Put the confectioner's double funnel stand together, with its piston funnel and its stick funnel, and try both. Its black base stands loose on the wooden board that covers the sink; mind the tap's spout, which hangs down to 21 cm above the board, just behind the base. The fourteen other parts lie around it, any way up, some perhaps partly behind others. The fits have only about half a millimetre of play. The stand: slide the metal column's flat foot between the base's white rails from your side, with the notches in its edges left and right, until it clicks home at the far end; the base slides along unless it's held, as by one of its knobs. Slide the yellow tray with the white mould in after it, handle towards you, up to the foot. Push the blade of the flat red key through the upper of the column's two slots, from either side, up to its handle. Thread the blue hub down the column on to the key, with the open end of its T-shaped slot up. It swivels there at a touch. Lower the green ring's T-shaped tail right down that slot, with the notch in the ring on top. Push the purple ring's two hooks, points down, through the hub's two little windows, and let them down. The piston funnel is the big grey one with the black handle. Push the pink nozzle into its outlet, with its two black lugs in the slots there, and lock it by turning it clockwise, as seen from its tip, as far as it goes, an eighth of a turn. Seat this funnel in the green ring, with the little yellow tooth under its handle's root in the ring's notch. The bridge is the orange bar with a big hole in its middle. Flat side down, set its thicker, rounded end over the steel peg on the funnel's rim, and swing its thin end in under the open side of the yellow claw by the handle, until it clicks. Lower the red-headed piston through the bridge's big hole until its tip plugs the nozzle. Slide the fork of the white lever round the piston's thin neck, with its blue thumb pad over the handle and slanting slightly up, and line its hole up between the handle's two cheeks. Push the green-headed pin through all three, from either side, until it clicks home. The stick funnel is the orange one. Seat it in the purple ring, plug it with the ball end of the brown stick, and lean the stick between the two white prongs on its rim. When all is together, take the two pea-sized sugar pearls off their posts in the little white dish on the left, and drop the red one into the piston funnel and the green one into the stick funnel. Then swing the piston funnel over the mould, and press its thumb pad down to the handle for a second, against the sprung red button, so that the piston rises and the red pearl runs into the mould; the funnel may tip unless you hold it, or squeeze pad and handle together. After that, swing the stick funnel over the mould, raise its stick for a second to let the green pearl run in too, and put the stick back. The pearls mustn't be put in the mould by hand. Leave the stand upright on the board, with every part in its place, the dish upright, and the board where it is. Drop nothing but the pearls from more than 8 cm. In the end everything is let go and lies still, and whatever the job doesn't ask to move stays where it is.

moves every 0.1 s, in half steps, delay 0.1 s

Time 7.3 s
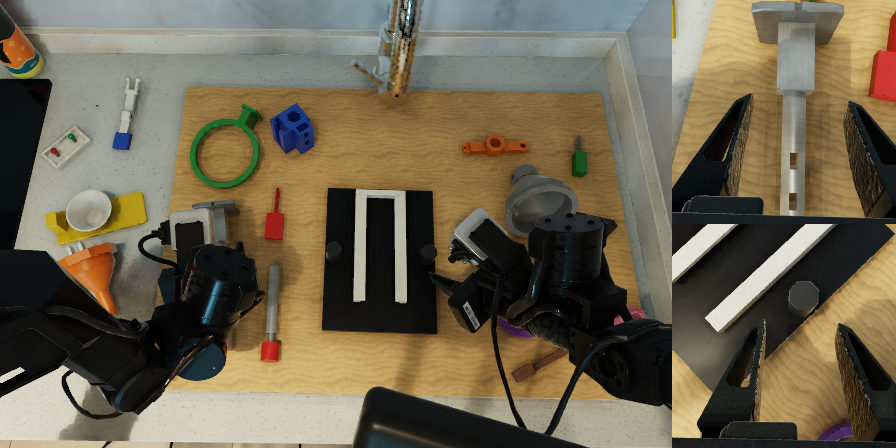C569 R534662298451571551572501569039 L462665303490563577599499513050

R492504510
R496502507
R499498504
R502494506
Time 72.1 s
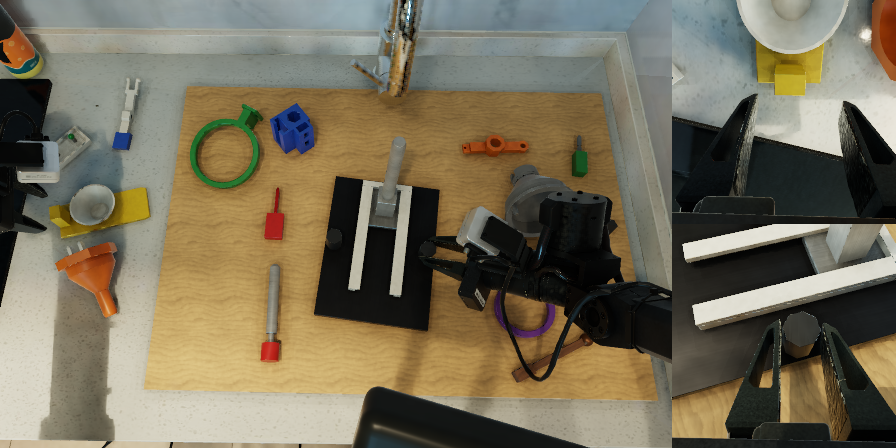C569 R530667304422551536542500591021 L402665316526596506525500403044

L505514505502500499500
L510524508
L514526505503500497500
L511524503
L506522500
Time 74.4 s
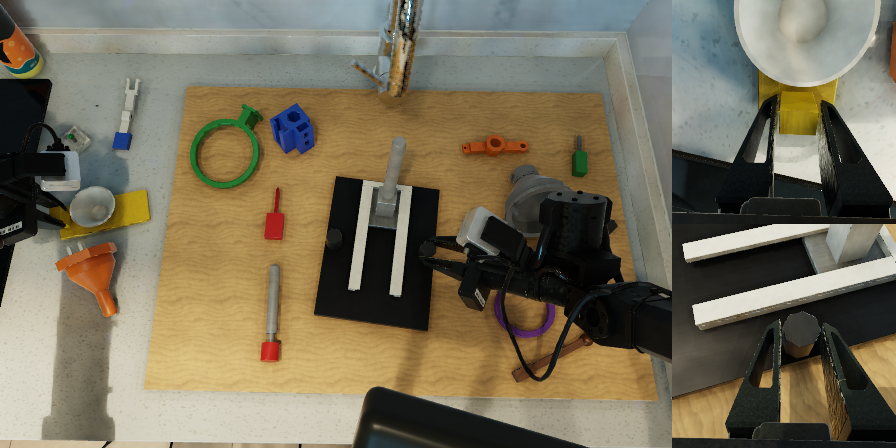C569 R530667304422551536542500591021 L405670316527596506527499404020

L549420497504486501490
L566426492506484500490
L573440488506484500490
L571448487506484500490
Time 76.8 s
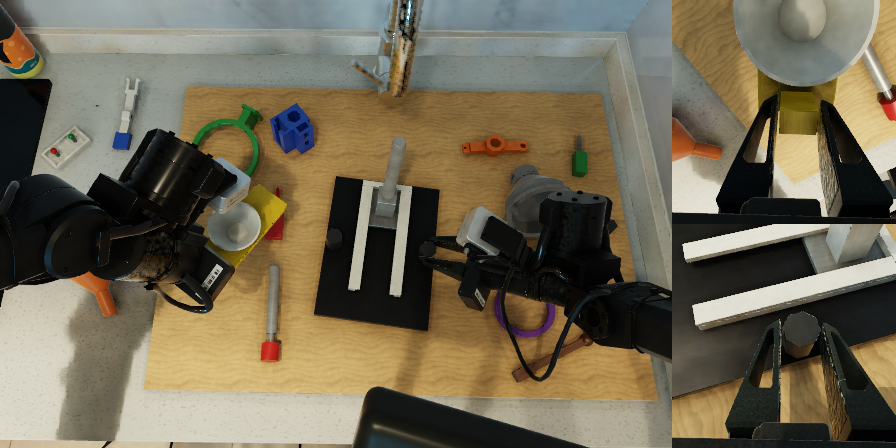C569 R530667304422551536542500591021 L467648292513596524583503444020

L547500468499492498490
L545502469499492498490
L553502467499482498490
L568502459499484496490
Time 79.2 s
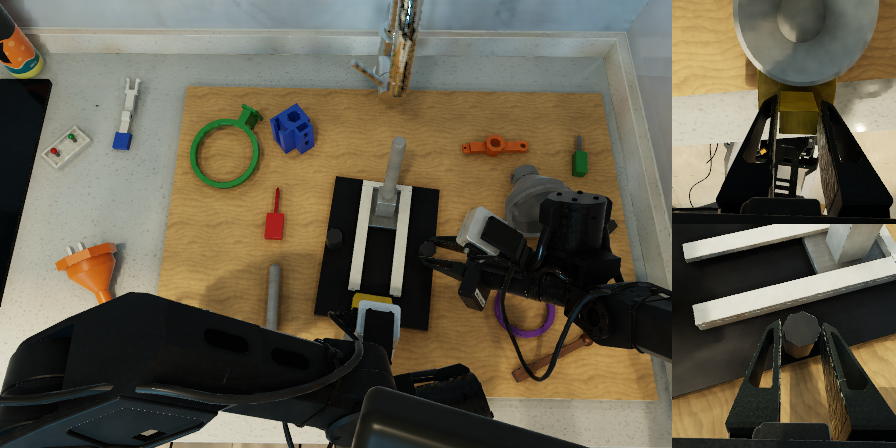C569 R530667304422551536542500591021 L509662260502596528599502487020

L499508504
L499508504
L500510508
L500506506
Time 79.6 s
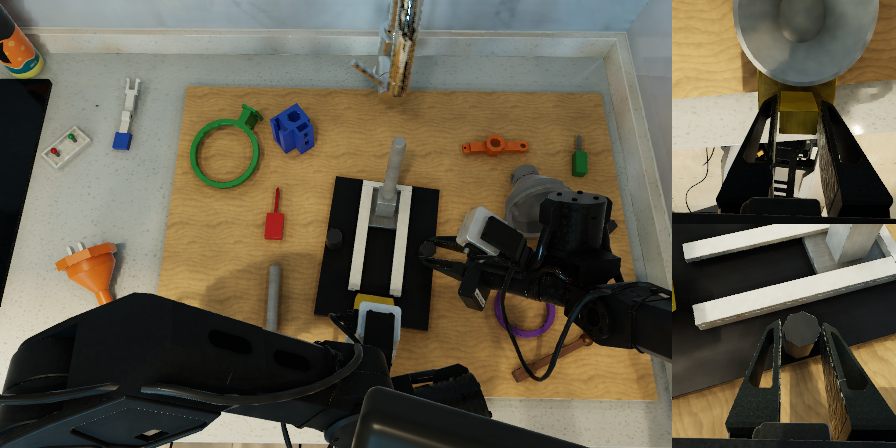C569 R530667304422551536542500591021 L509664260503596528599501486020

L499502504
hold
hold
hold
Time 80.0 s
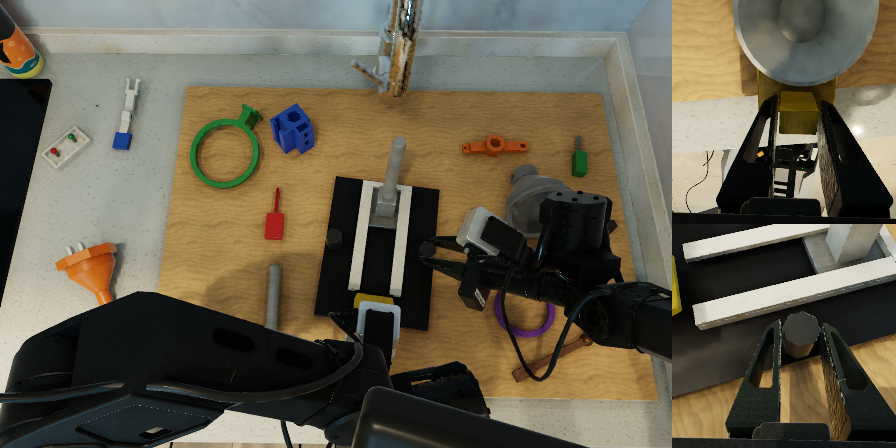C569 R530667304422551536542500591021 L509664260503596528599501487020

hold
hold
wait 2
L499504504498500499490
L500510508
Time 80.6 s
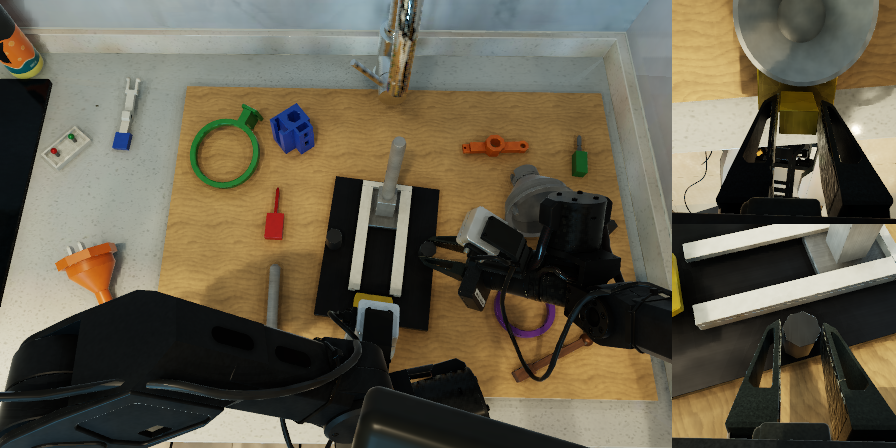C569 R530667304422551536542500591021 L509665260503596526599500487020

L498510509498500499490
L500508508
L503506512
L505504509
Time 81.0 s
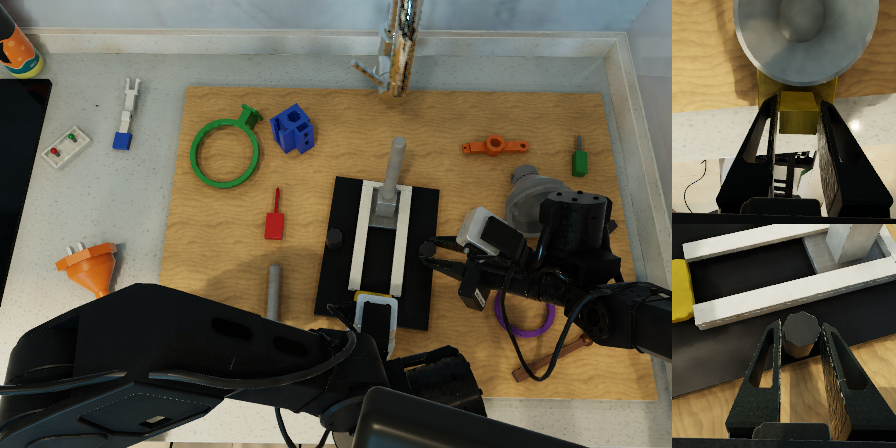C569 R530667304422551536542500591021 L509666262504597525599500486020

L505504511502498499490
L504502514
L504502514
L504502515
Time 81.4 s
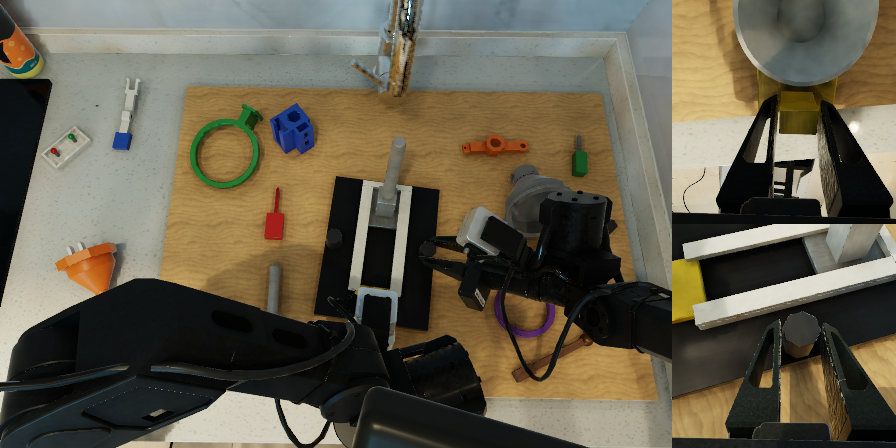C569 R530667304422551536542500591021 L509667265504597526599499487020

L502502516502500499490
L502500514
L504500514
L504500515
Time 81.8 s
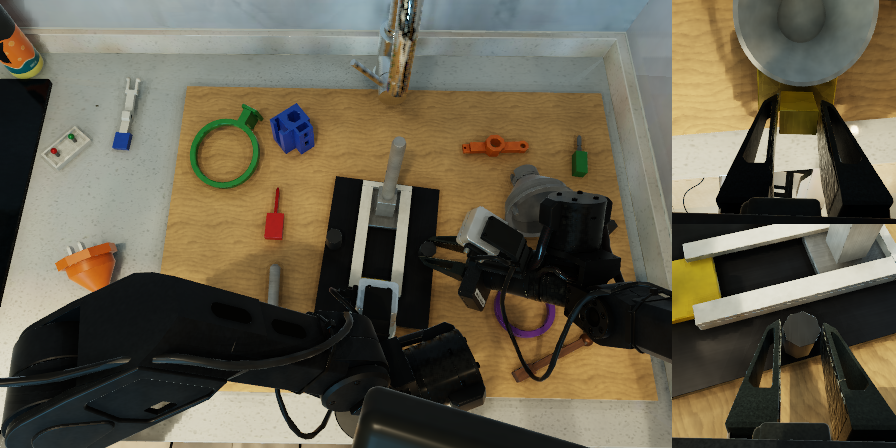C569 R530667304422551536542500591021 L510667267504596526599499486020

L504500514502500499490
L502502514
L502502516
L502500514
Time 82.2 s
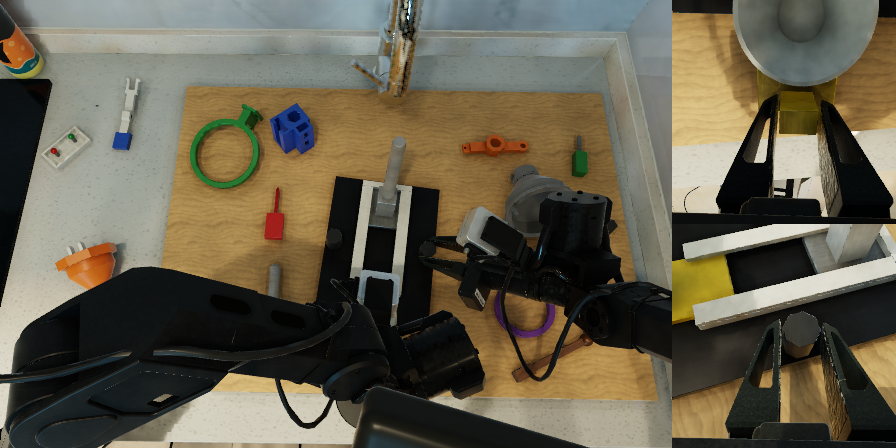C569 R530667304422551536542500591021 L510667269505596527599499486020

L502500514
L502500516
L502500516
L503500520
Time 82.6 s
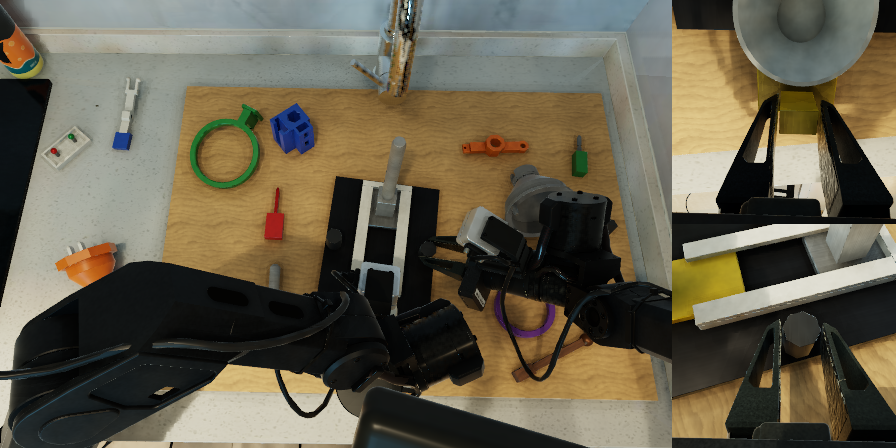C569 R530667304422551536542500591021 L510667271504597526599499485020

L504500524
L505500526
L505500526504496499490
L503500520
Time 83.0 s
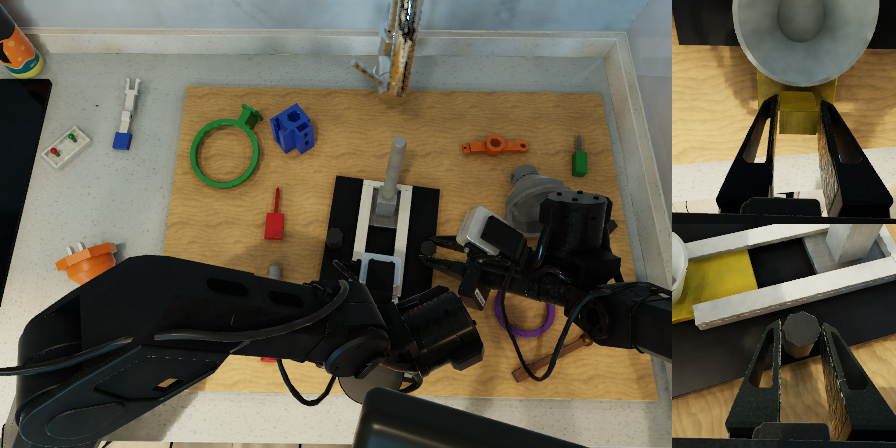C569 R530667305422551537543500590021 L510667274505596526599499486020

L503500518
L505500517
L505500517
L502500516
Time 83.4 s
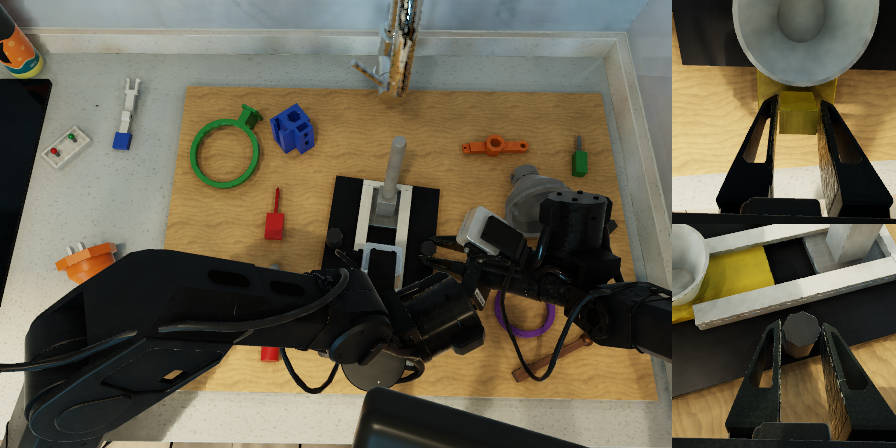C569 R530667305422551537543500590021 L511667277504596527599499486020

L502500514
L502500516
L502498516
L502500516
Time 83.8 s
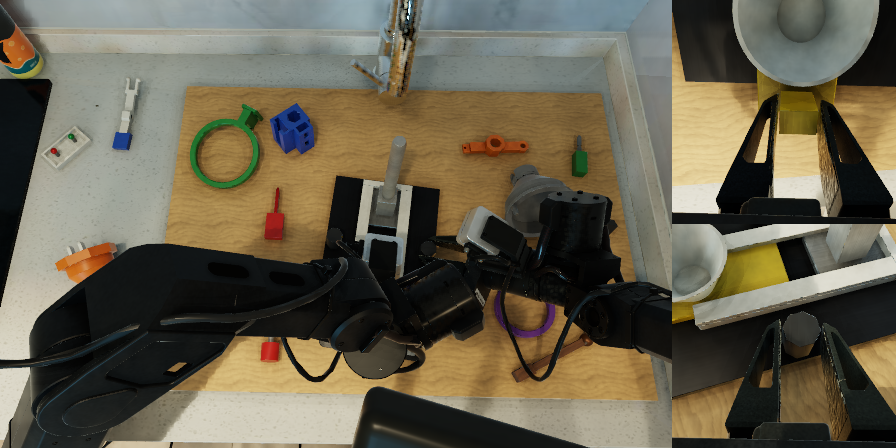C569 R530667305422551537543500590021 L511667280505596527599499486020

L503500518
L502500516
L502500516
L502498516
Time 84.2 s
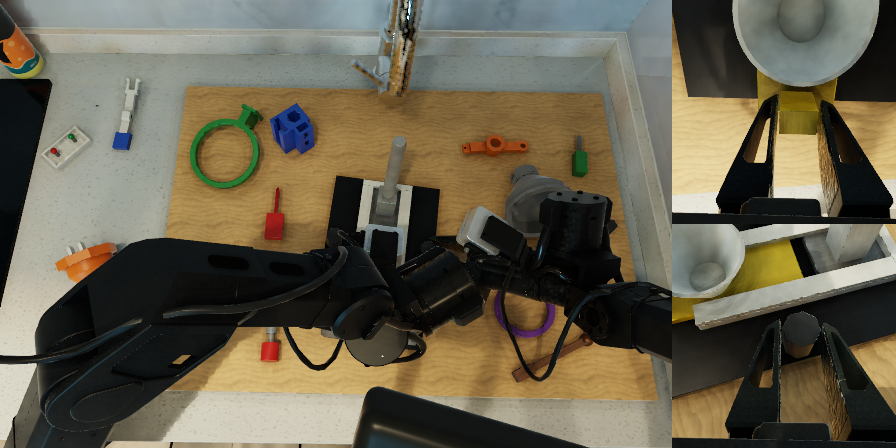C569 R530667305422551537543500590021 L512667282505596527599499486020

L504500515
L502500516
L503500518
L502498516
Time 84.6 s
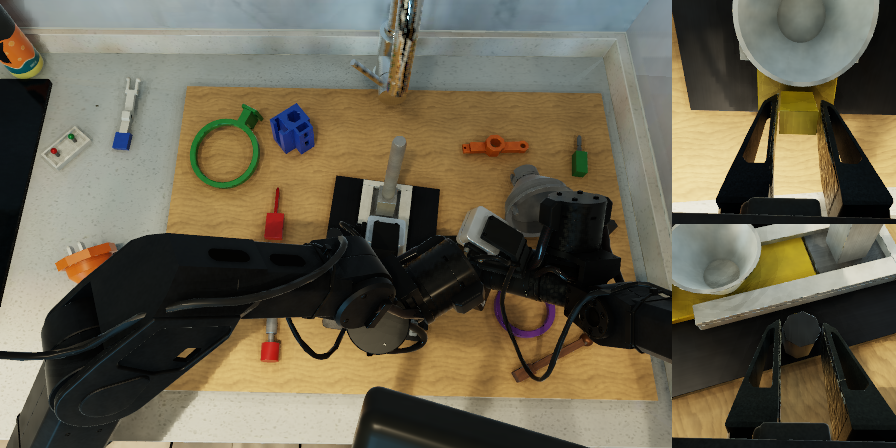C569 R530667305422551537543500590021 L512667285504596526599499486020

L501500512
L501500512
L501500512
L501500512
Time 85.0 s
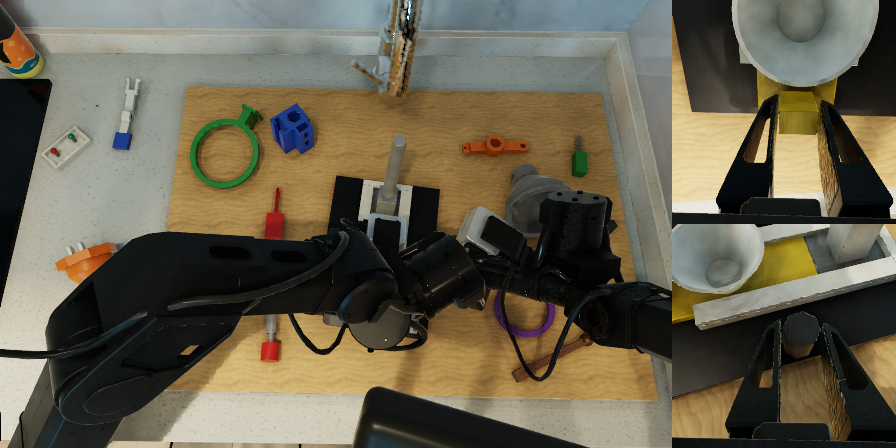C569 R530667305422551537543500590021 L512667285504597525599500485020

L501500512
L501500512
L501498512
L501498512
L501498504
L499498498502502499490
L501498498
L501498498500502500518
L501498498500502500518
L501498498500500500513
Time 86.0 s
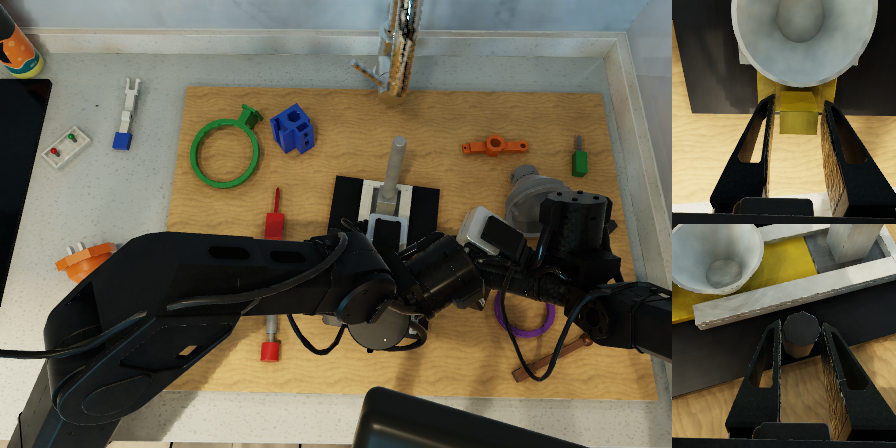C569 R530667305422551537543500590021 L512667285505596526599499485035

hold
L499498496
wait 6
R500500500500500500518 L499486498
R500500500500500500518 L499474496
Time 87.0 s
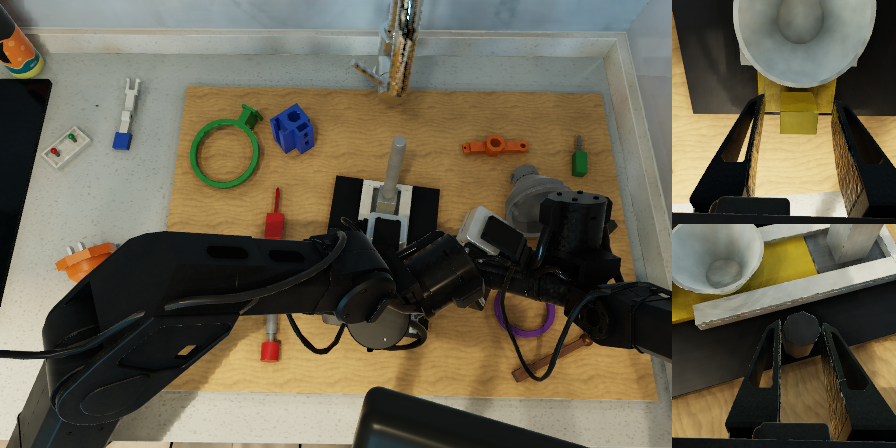C569 R530667304421550536542501591031 L511666285504597526599500485036

R502502501501502498513 L503468497501498498500
R505502503 L506478498
R503500503 L503484497
L501486496
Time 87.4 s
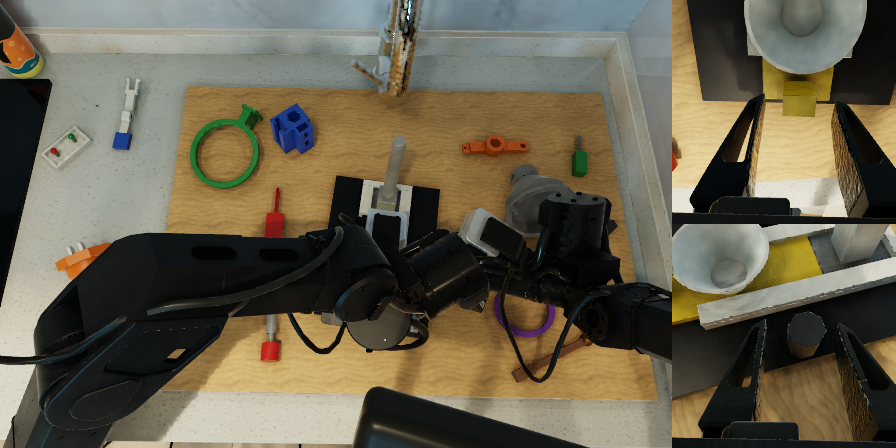C569 R530668304422551536542501591038 L511662284504596526599500486036

L501484496
L503482495
L503482495
L503482495
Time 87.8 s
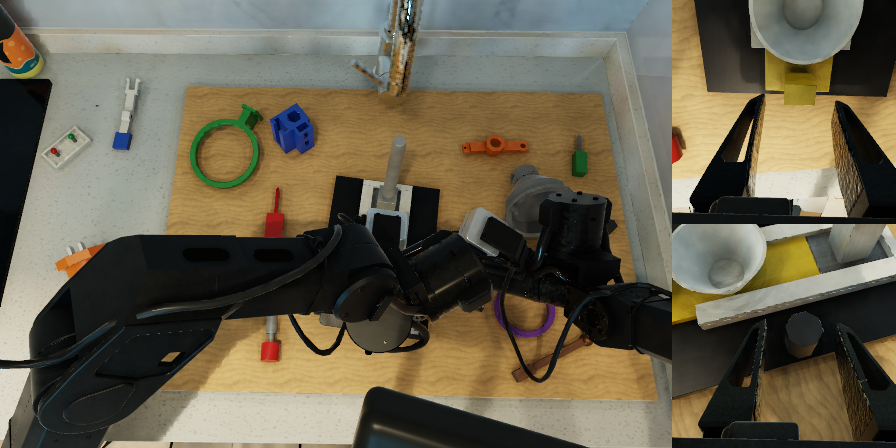C569 R530667304422551536543500591038 L511659283504596526599500486036

L501488498
L502494499
hold
hold
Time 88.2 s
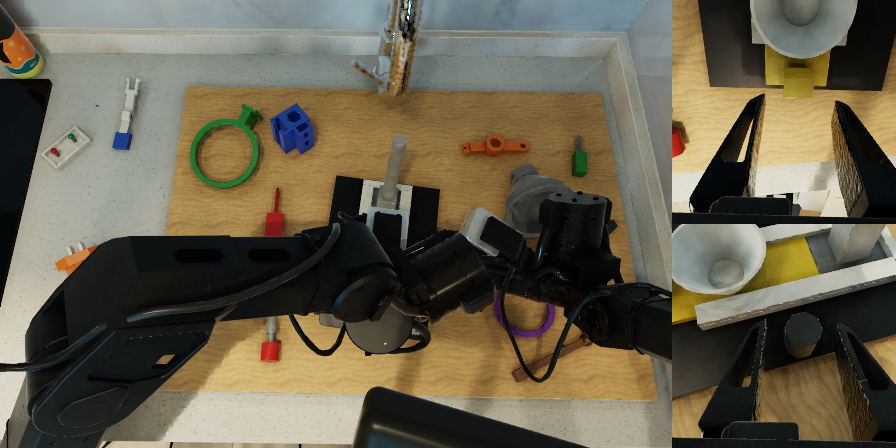C569 R530667304422551536542500591038 L512658283505596527599499486036

hold
R516492491 L481504522506498498500
R531482485 L460510544510496497500
R545470473 L426510564514490498508
R553466465498502501500 L410508572518488497508
R525466431492508508500 L400504567520488499508
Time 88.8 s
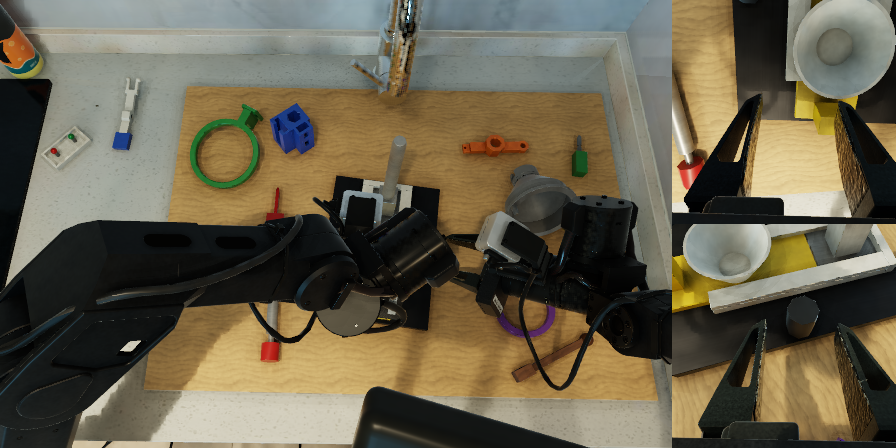C569 R538661299422550538544501590038 L499660295505593537599499489044

R496468402487512514500 L396504559520488499505
R472472383482512517500 L404508549518490499505
R466472383482514517500 L410512543517492502500
R461470386481516520495 L440522531511494501500
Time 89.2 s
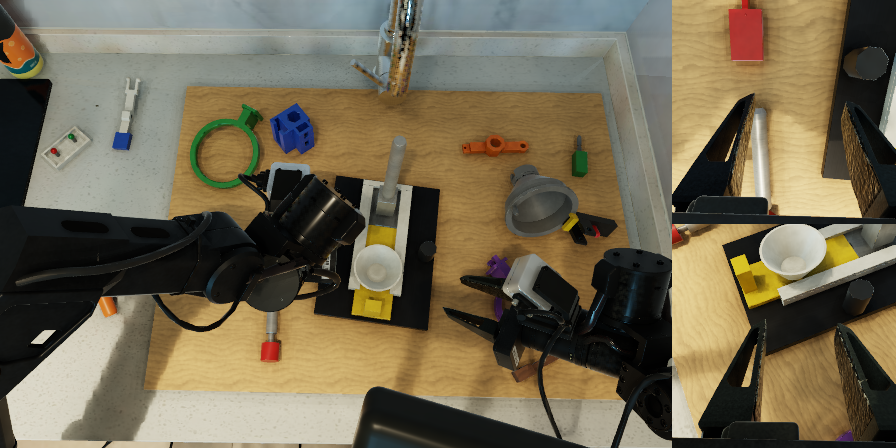C569 R534655282421545541552514584038 L484662304503588548600500494049

R457468387480518524495 L463532523504496501500
R454464390477522529495 L484524511
R450462393473524530500 L490516503
R446458409470526535500 L498506499
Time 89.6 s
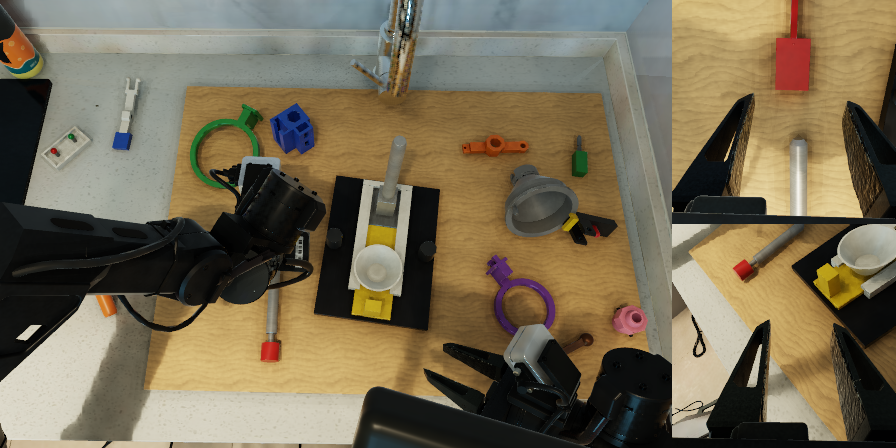C569 R525647262422537550562539569032 L479665307502586550600500495049

R442454425467530540500 L498504499
R447450465466530542494 L498506499
R451450495466530542494 L498504501
R469454538471530537494 L498504501
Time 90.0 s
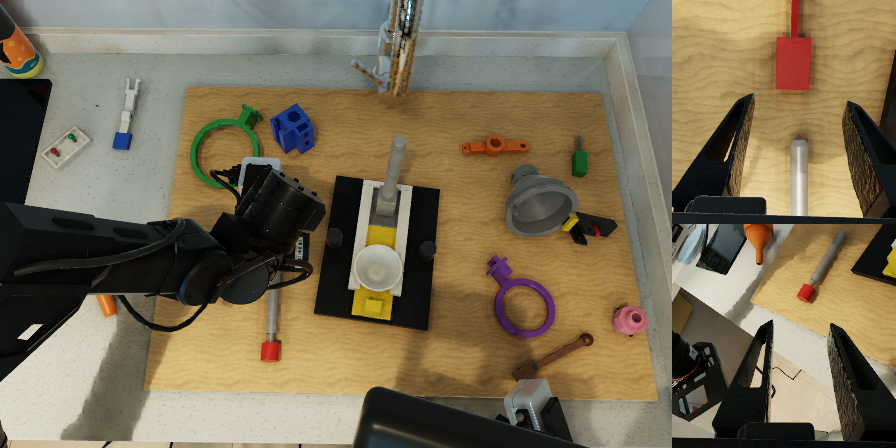C569 R516637255426529561559571538027 L479665307502587550600500496049

R475456559476526534500
R490472563483520521500
R496484553491512513500
R500496531495506505500
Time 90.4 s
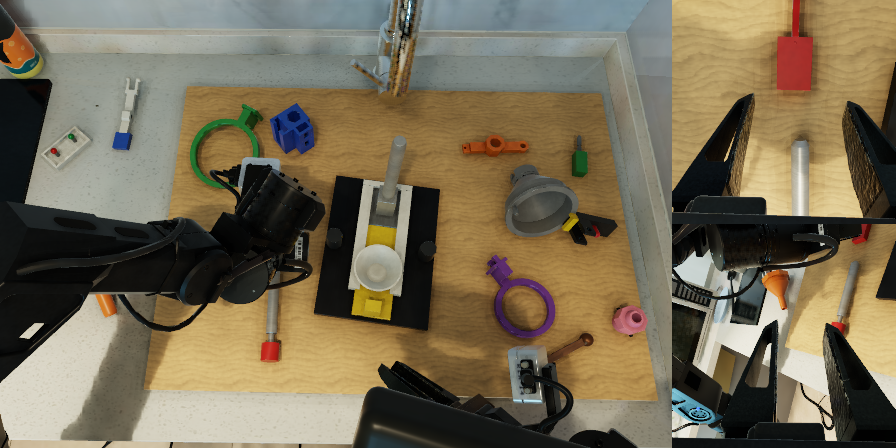C569 R513631265431524568549584520024 L479666307502587550600500495049

R499500513
R499504502
R500506500
R500506500
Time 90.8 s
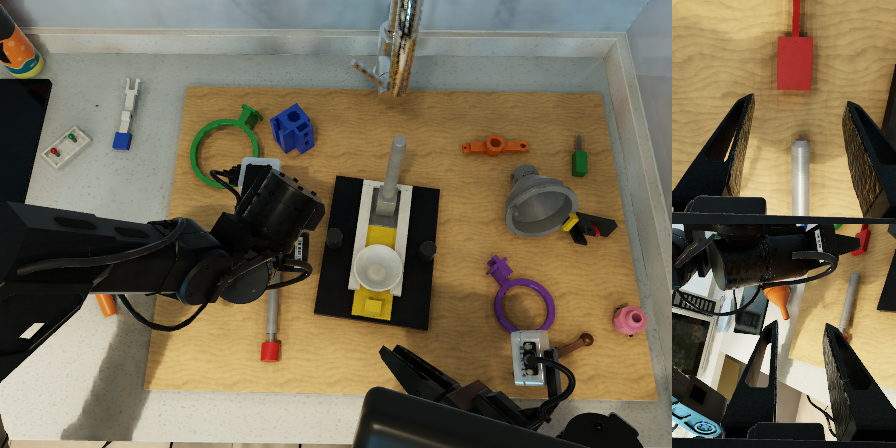C569 R513630267431524568549585520024 L479666307502587550600500495049

R500506500
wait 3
L499512504
L498522509
L498526509501500502500
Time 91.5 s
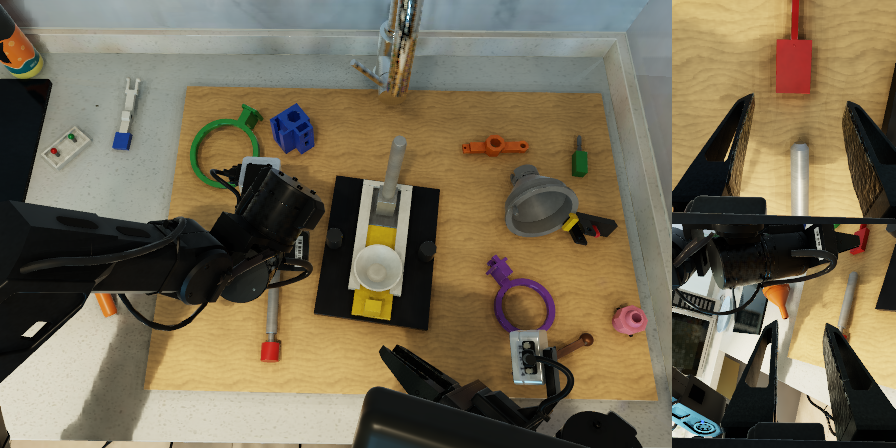C569 R513631267431524568549585519024 L479667309503586550600500495049

L498524507
L500518506
L500516506
L501512504
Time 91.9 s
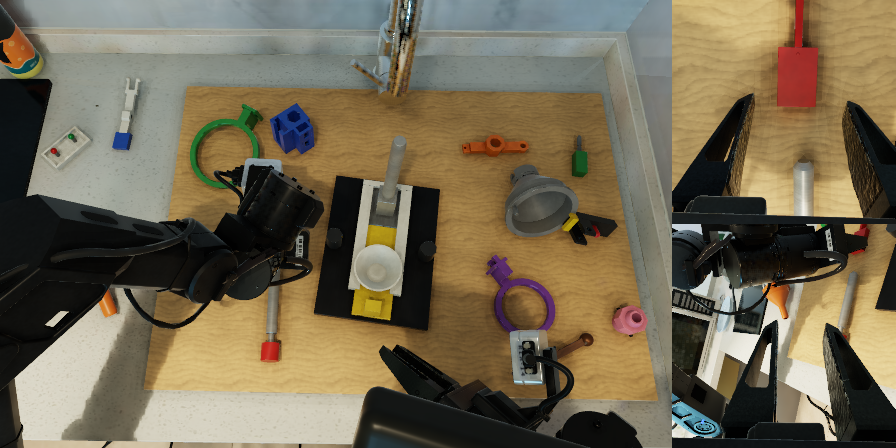C569 R513631267431524568549585519024 L479671310502586550600501495049

L500510506
L501510510
L501510510
L504506505502500499461
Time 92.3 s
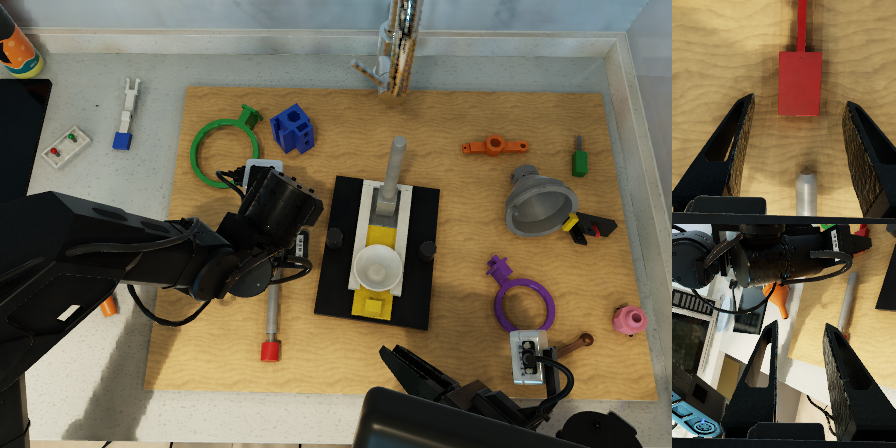C569 R513631267431524568549585519024 L479673311502587550600501495049

L503502503502500499461
L500502500500500500474
L500500500500500500487
L500500500500500500487
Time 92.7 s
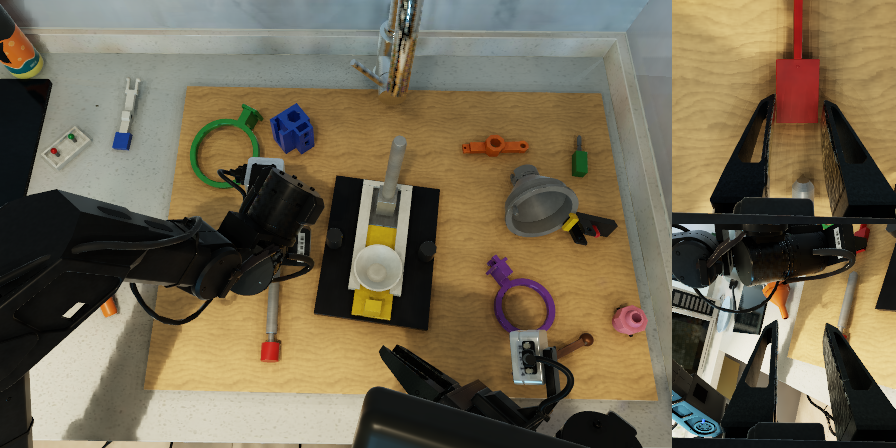C569 R513631267431524568549585519024 L479673312502586550600500495023

L500500500500500500487
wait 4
R483504515 L499482498
R469510531 L501462498
R453516548 L508434490507512496490
R445518556 L517410487514526490490
R446516554 L520408474521542484490
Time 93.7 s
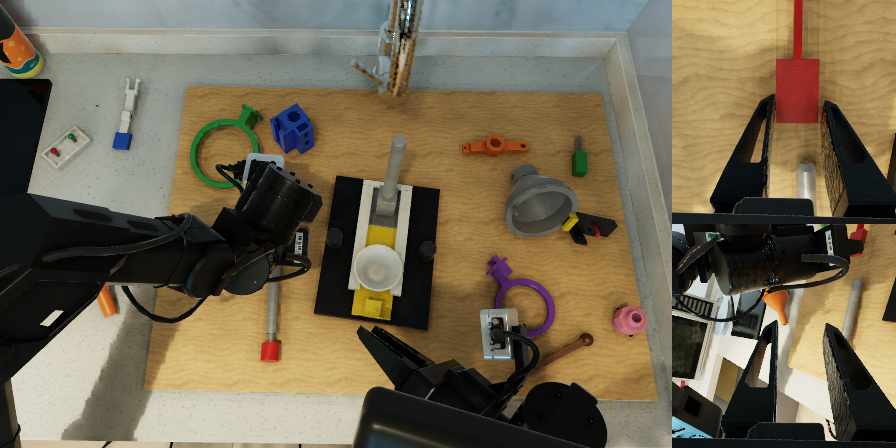C569 R504634276431525568549585519024 L481663309510584553598500481023

R451514549 L522414465526552481490
R463508539 L518428460528552482490
R473506530 L514436461528552482490
R486500516 L516442458528554480490
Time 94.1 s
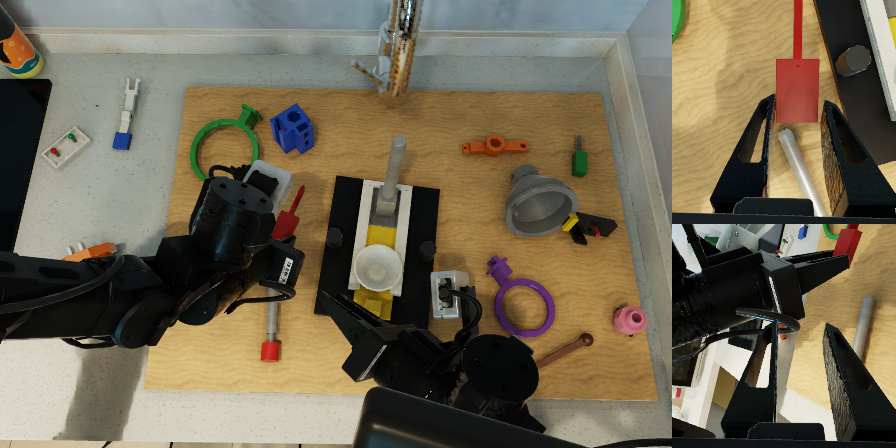C569 R497637282431525568549585519024 L485652302538574556585496447023

R496498507 L516446458528554480490
R499498502 L514452459526552482490
L514454459527552484490
L511460466523546485490
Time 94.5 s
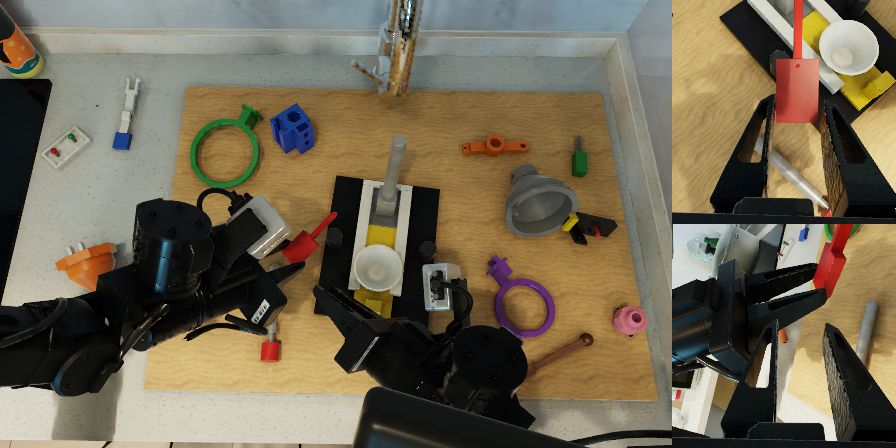C569 R497637283431525568549585519024 L490643292570556543552500415023

L511466470521542486490
L507474479516532489490
L504480484512522492490
L502488493507510496490
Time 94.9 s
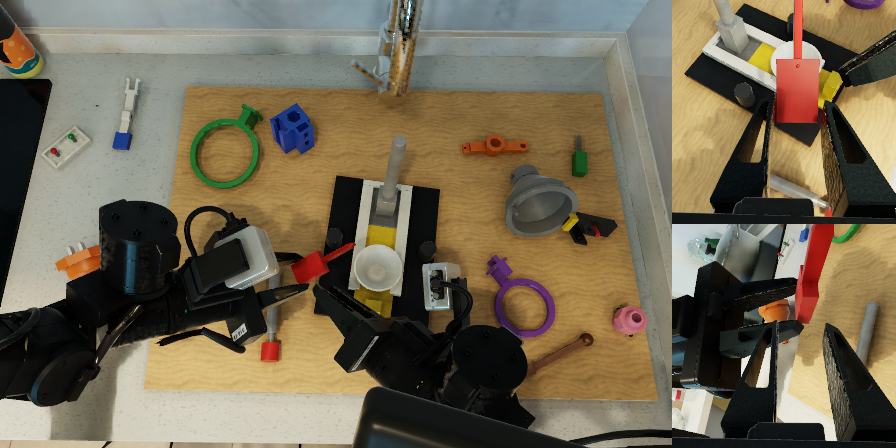C569 R497636283431524568549585519024 L492639288582548532533507406023

L499494498
L500494500
L500494500
L500494500
L500496500
hold
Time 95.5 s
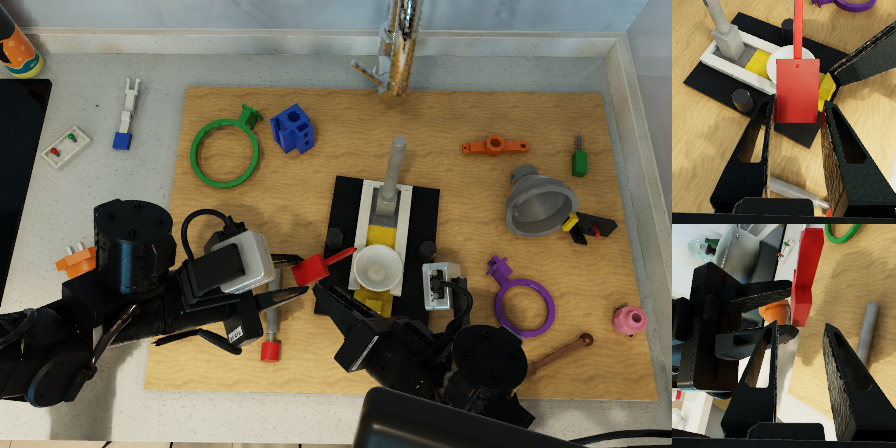C569 R497636283431524568549585519024 L492638288582547532533507406023

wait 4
R491502513502500501500
R484506523
R485506523502498501500
R488506518
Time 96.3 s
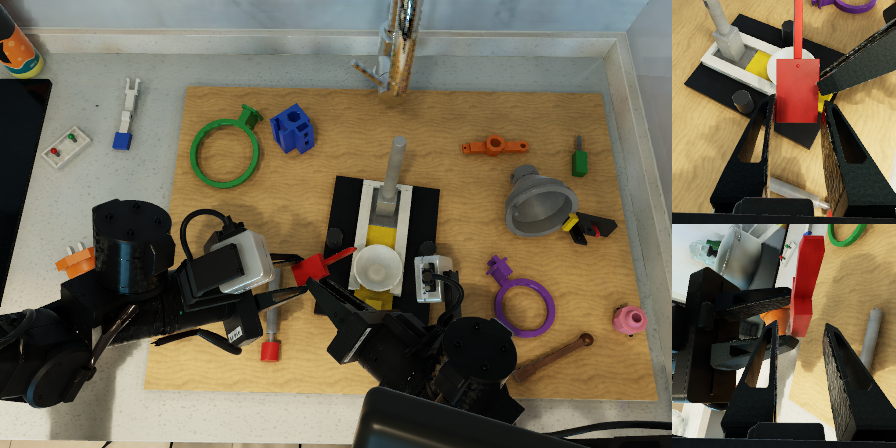C569 R494637286430523568548585521024 L492638288582547532533507406023

R490502517
R489504513
R491502513
R491502511
